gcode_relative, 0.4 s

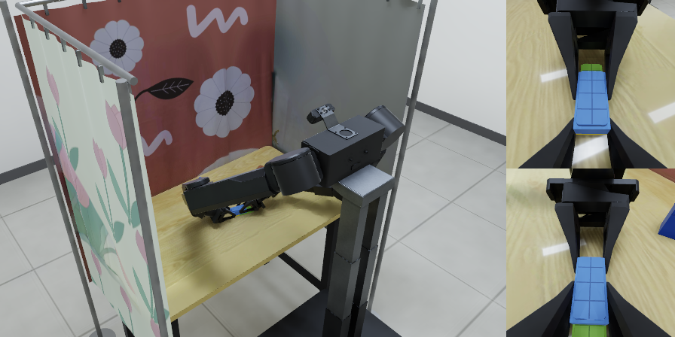R 422 82 24, 24 86 -46, 96 -27 0, 31. L 432 121 12, -23 -84 -49, -96 27 0, 32. Camera -789 1011 1269, 64 -52 -56, -64 -77 0

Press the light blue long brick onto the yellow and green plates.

T1 G91 G1 X2.5 Y4.2 Z8.3 A1.0 B-0.7 C0.2 S27.7
T2 G91 G1 X0.0 Y0.0 Z0.0 A0.0 B0.0 C0.0 S24.5
